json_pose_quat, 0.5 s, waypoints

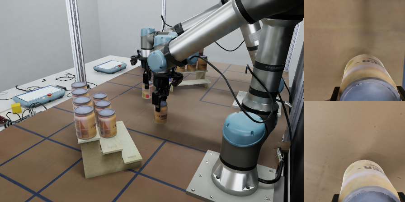R 578 -66 108, 0 0 -100, 32 -95 0, 64. L 382 160 112, 0 0 -100, -3 100 0, 64. Camera -47 1052 593, 43 -80 -41, -88 -47 0
{"right": {"position": [0.578, -0.066, 0.108], "rotation": [0.000, 0.986, 0.165, -0.001], "gripper": 0.064}, "left": {"position": [0.382, 0.160, 0.112], "rotation": [0.000, -0.015, 1.000, -0.001], "gripper": 0.064}}

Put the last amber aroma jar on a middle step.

{"right": {"position": [0.578, -0.221, 0.232], "rotation": [0.000, 0.867, 0.498, -0.002], "gripper": 0.024}, "left": {"position": [0.390, 0.329, 0.234], "rotation": [0.000, -0.362, 0.932, 0.000], "gripper": 0.024}}
